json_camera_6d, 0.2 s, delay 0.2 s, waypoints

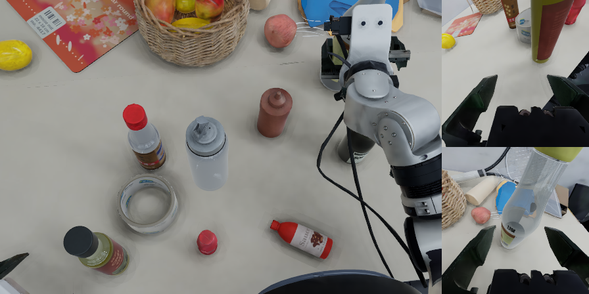R 207 -157 636, 18 -64 75, 98 4 -20, 80. L -242 183 588, 40 -43 81, 76 65 -3, 82. Camera 668, 0 -38 -93
{"right": {"position": [0.207, -0.157, 0.636], "rotation": [-0.099, -0.768, -0.632, 0.980, 0.036, -0.198], "gripper": 0.080}, "left": {"position": [-0.242, 0.183, 0.588], "rotation": [0.515, -0.624, -0.587, 0.758, 0.652, -0.027], "gripper": 0.082}}

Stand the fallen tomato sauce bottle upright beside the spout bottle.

{"right": {"position": [0.199, -0.125, 0.636], "rotation": [-0.425, -0.845, -0.325, 0.905, -0.391, -0.166], "gripper": 0.081}, "left": {"position": [-0.242, 0.183, 0.588], "rotation": [0.515, -0.624, -0.587, 0.758, 0.652, -0.027], "gripper": 0.082}}
